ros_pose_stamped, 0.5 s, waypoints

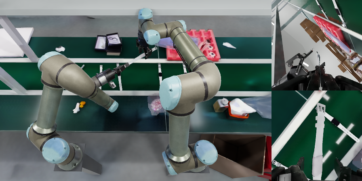R 626 -72 235, 0 0 -100, -80 -60 0, 64. L 543 38 230, 60 -80 0, 55 41 -73, 4. Camera -161 -36 1083, 51 1 -86, 1 -100 -1
right_pose: {position: {x: 0.6262, y: -0.0724, z: 0.2349}, orientation: {x: 0.894, y: -0.448, z: -0.001, w: 0.002}}
right_gripper: {position: 0.0636}
left_pose: {position: {x: 0.5433, y: 0.0381, z: 0.2298}, orientation: {x: 0.041, y: 0.705, z: -0.541, w: 0.457}}
left_gripper: {position: 0.0036}

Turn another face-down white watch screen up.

right_pose: {position: {x: 0.6243, y: -0.0690, z: 0.2378}, orientation: {x: 0.894, y: -0.448, z: -0.001, w: 0.001}}
right_gripper: {position: 0.0644}
left_pose: {position: {x: 0.5430, y: 0.0381, z: 0.2296}, orientation: {x: 0.446, y: 0.547, z: -0.173, w: 0.687}}
left_gripper: {position: 0.0000}
